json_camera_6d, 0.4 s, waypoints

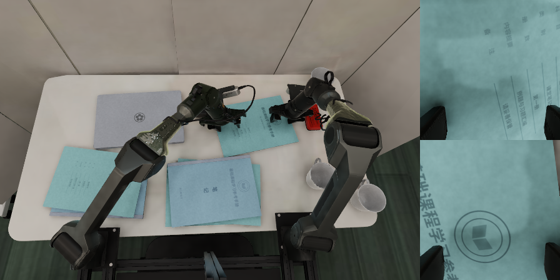R 271 -78 955, -24 33 91, 97 5 23, 67. L 69 -52 926, 36 37 86, 93 -16 -32, 68. Camera 864, 5 -38 -92
{"right": {"position": [0.271, -0.078, 0.955], "rotation": [-0.028, -0.943, 0.332, 0.971, 0.053, 0.234], "gripper": 0.067}, "left": {"position": [0.069, -0.052, 0.926], "rotation": [-0.018, -0.913, 0.407, 0.933, -0.162, -0.321], "gripper": 0.068}}

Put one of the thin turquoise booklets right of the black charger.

{"right": {"position": [0.272, -0.064, 0.954], "rotation": [-0.041, -0.925, 0.379, 0.969, 0.055, 0.239], "gripper": 0.066}, "left": {"position": [0.072, -0.060, 0.926], "rotation": [-0.026, -0.927, 0.373, 0.927, -0.162, -0.338], "gripper": 0.067}}
